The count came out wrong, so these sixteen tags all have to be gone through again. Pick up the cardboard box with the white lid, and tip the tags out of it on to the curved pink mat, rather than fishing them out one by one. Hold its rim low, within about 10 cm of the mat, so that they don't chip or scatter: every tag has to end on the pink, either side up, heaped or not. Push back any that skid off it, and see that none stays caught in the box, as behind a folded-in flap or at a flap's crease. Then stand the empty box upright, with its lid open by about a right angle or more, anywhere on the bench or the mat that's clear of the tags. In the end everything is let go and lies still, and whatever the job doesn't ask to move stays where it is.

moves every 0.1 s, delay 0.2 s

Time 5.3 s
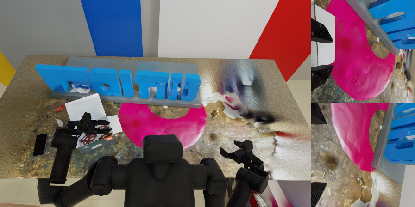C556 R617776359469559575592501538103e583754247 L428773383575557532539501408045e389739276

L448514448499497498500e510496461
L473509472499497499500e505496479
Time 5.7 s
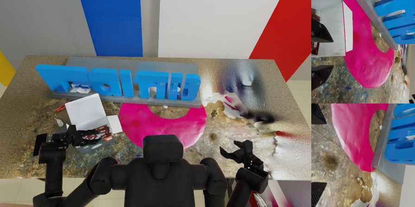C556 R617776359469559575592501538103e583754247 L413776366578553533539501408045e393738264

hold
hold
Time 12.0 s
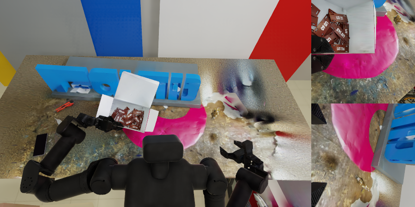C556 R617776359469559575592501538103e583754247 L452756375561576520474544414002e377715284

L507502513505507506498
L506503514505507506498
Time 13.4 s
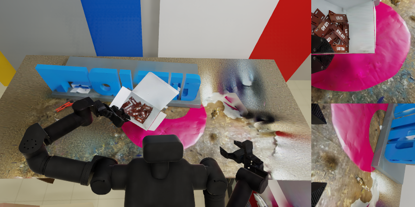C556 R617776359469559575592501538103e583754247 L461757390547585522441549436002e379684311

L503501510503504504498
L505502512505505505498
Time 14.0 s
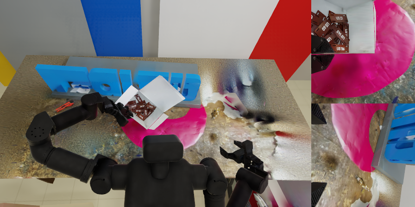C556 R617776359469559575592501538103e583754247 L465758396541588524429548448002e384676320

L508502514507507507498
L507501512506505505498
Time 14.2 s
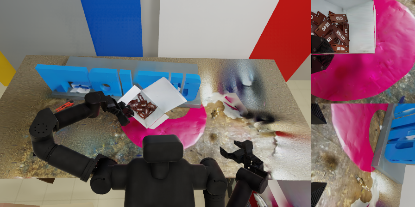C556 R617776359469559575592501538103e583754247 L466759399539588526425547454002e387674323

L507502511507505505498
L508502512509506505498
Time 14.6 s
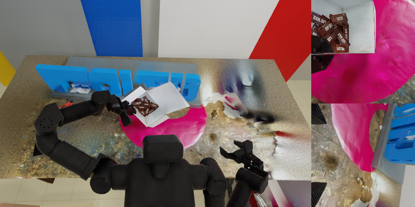C556 R617776359469559575592501538103e583754247 L469759403534589532417544465002e390671328

L512503509512506506498
L511502506510505504498
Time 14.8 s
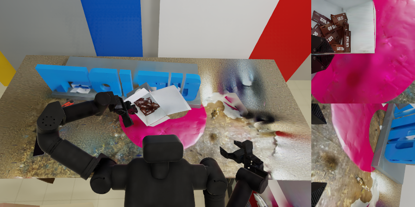C556 R617776359469559575592501538103e583754247 L471760405532588536414543472002e392670330

L511503504512505504498
L512504504515506505498
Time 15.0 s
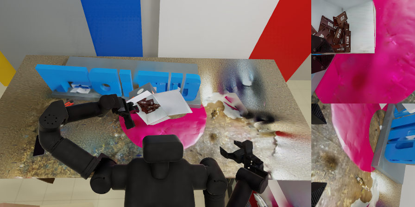C556 R617776359469559575592501538103e583754247 L474760407530586541412542479002e393669331

L509505499509505504498
L509505499510504503498
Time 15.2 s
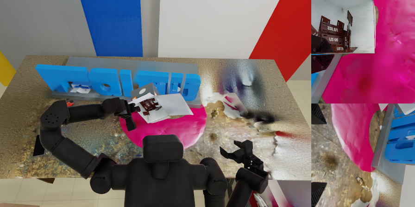C556 R617776359469559575592501538103e583754247 L476760409529582549410540486002e394669332

L510504504516504504498
L509507497509504503498
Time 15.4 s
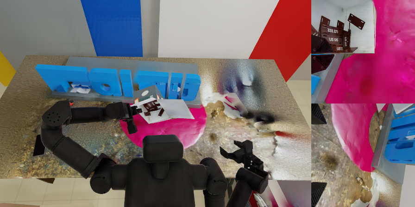C556 R617776359469559575592501538103e583754247 L478761408529579554408539492002e395669333

L507509494508504502498
L507505500514504502498
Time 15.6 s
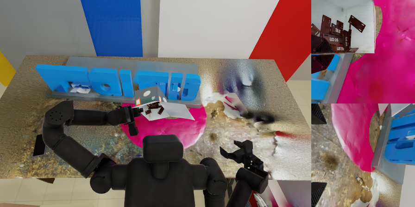C556 R617776359469559575592501538103e583754247 L480761409529574560407537499002e396670335

L506512493514504502498
L504516490513504502498
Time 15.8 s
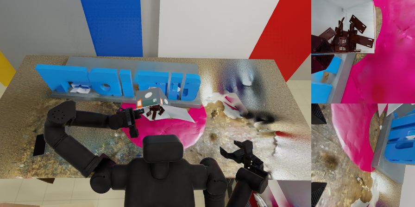C556 R617776359469559575592501538103e583754247 L482761409530569566407535505002e396671336

L500516489511503501498
L498517487510503500498
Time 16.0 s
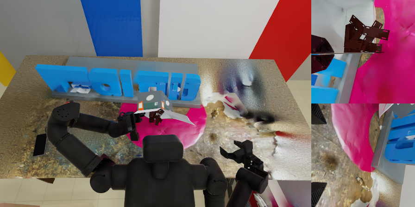C556 R617776359469559575592501538103e583754247 L483763408531562573406533512002e397674339

L497513491505502500498
L497514491505501500498
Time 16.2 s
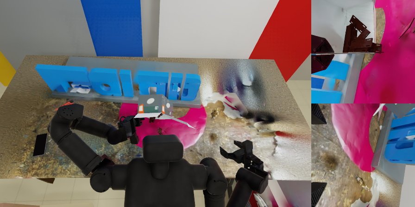C556 R617776359469559575592501538103e583754247 L484764407533555577407532517002e398678341

L498508493510502499498
L497513491505502500498
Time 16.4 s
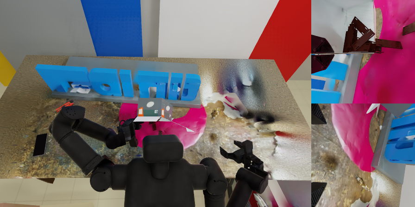C556 R617776359469559575592501538103e583754247 L484767405534551579407531520002e398681342

L496515491505501500498
L498508492510502499498
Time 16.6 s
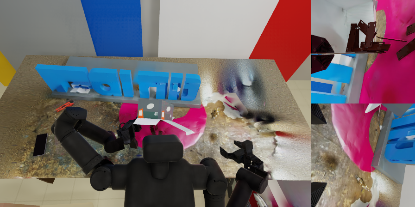C556 R617776359469559575592501538103e583754247 L484768403536546581408530523002e399685344

L497513491505501500498
L496514492504501500498
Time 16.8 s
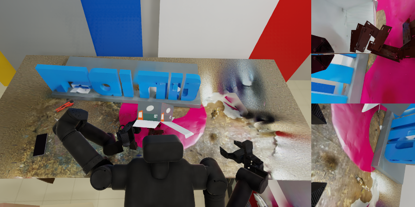C556 R617776359469559575592501538103e583754247 L484768402537540584408529527002e399689345

L499508493508502499498
L497512492507502499498
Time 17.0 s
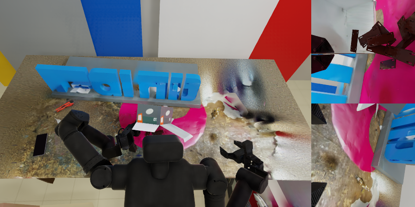C556 R617776359469559575592501538103e583754247 L483771400538538585408528529002e399693345

L497508492506502499498
L497501493507501499498
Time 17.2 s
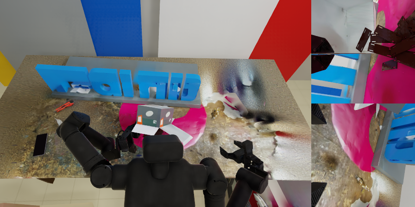C556 R617776359469559575592501538103e583754247 L483772399540532586409526532002e399697345

L497499495505500499498
L497494495505500499498
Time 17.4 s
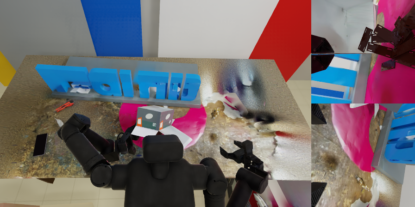C556 R617776359469559575592501538103e583754247 L483772397541528587410525535002e399701345

L497487495506500499498
L497485495506500498498
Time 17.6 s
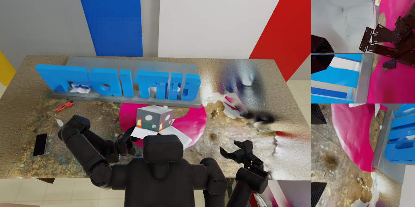C556 R617776359469559575592501538103e583754247 L483772396542524588410524536002e398703344

L497484494506500498498
L498490496504500499498
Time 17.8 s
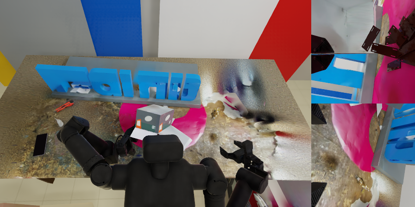C556 R617776359469559575592501538103e583754247 L482769395542520588410523538002e397704343

L499497499
hold
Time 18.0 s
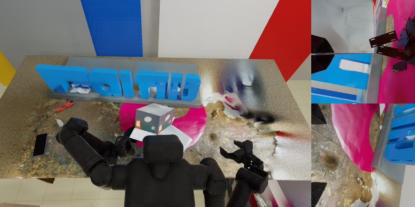C556 R617776359469559575592501538103e583754247 L482766394542516589410522539002e396704341

hold
hold
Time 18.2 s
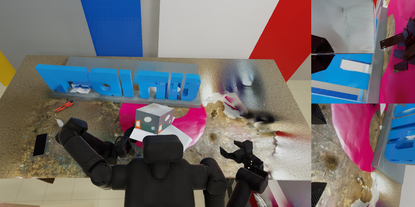C556 R617776359469559575592501538103e583754247 L482766394542516589410522539002e396705341

hold
hold
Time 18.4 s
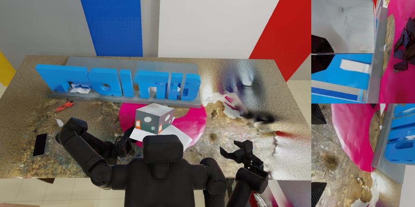C556 R617776359469559575592501538103e583754247 L482766394542516589410522539002e396705341

hold
hold
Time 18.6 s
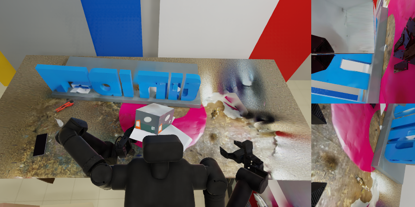C556 R617776359469559575592501538103e583754247 L482766394542516589410522539002e396704341

hold
L497499499496500499498
L494498498492500498498
L490495496488500497498
L487493496485500497498
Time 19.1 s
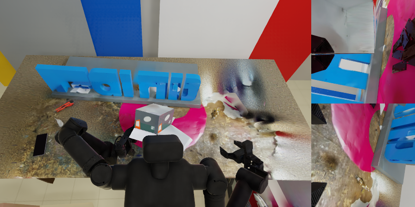C556 R617776359469559575592501538103e583754247 L481766393543519588411525538002e395703340

L490491498490500498498
L490488500490500497498
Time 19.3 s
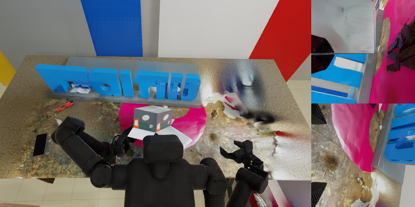C556 R617776359469559575592501538103e583754247 L479767392543527586411531535002e393697339

L489492497485500496498
L491490498491500498498
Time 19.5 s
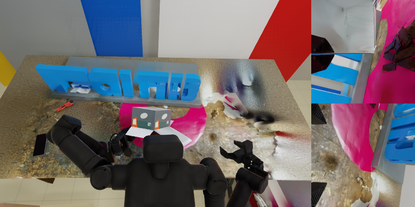C556 R617776359469559575592501538103e583754247 L477766391544534583412536532002e392690337

L492487500492500498498
L489493497486500497498
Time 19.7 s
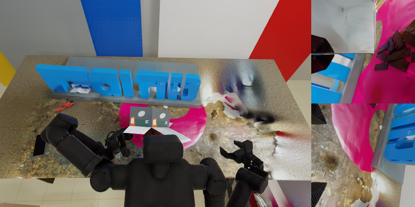C556 R617776359469559575592501538103e583754247 L475766390545541579413541528002e391682334

L492489499491500497498
L492485502493499497498
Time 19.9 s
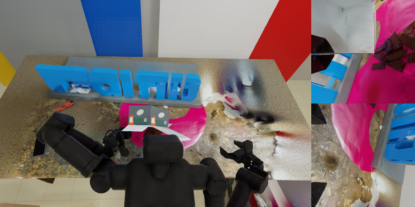C556 R617776359469559575592501538103e583754247 L473766389545548575414545523002e391675331

L488494497487498496498
L492490500492499497498
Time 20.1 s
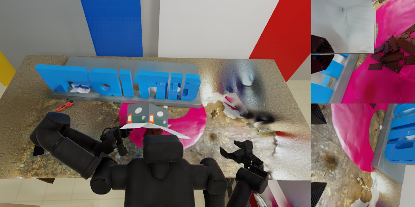C556 R617776359469559575592501538103e583754247 L471765388546552571415549519002e390668326

L492488503493498497498
L488496498488497496498e496486473
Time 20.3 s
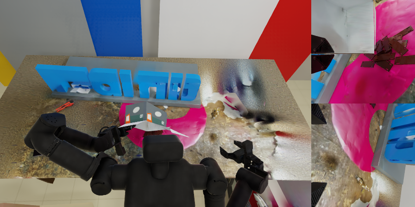C556 R617776359469559575592501538103e583754247 L469765387547558567416553513002e390663321

L489493501492498497498e496490477
L489493503492496496498
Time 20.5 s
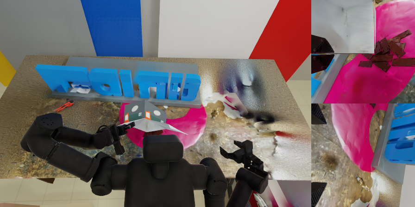C556 R617776359469559575592501538103e583754247 L468765385548562562417556507002e390659317

L487498499488495495498
L488497500491496496498
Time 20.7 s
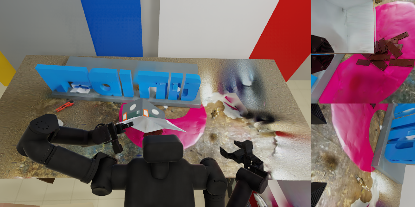C556 R617776359469559575592501538103e583754247 L465764385548565559419558502002e389657313

L487498500491496497498
L487501497489496496498
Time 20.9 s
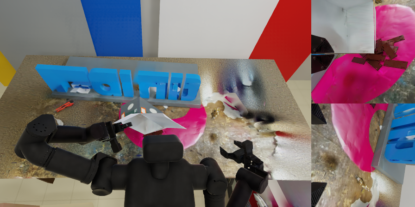C556 R617776359469559575592501538103e583754247 L463764384549569554421561494002e389656310

L487500499490496497498
L487501498490495497498
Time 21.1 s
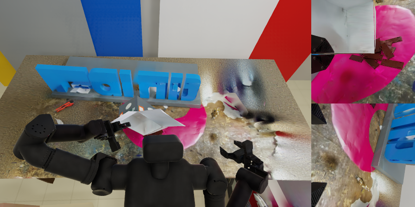C556 R617776359469559575592501538103e583754247 L461765383549571550423562487002e390654309

L486502497489494496498
L486503498489495496498
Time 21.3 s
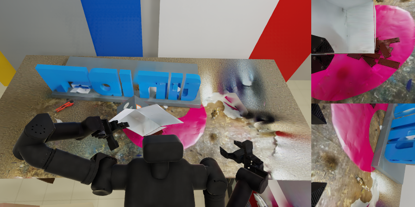C556 R617776359469559575592501538103e583754247 L459765382550574546425563480002e390654308

L486503498489495496498
L486504496488494496498
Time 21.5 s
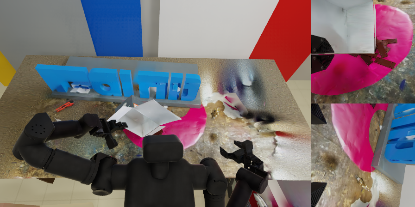C556 R617776359469559575592501538103e583754247 L456766381550576541428563472002e391653308

L487504496489495497498
L486504496489495497498e497506503
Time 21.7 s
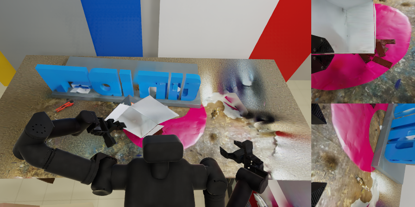C556 R617776359469559575592501538103e583754247 L454766380552577537431563464002e391653309

L486505495488494496498e496508504
L488504497489494495498
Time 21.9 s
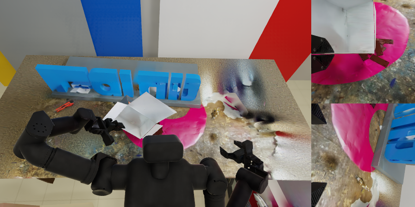C556 R617776359469559575592501538103e583754247 L451767379552579532433561457002e391654309

L487505496489495496498
L487506495488495496498
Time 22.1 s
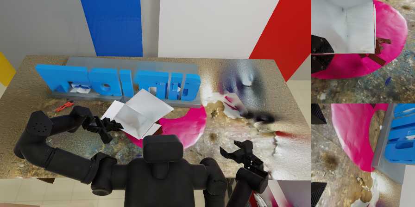C556 R617776359469559575592501538103e583754247 L449768378553580528437559450002e390655310

L487506495488495496498
L488506495489494495498
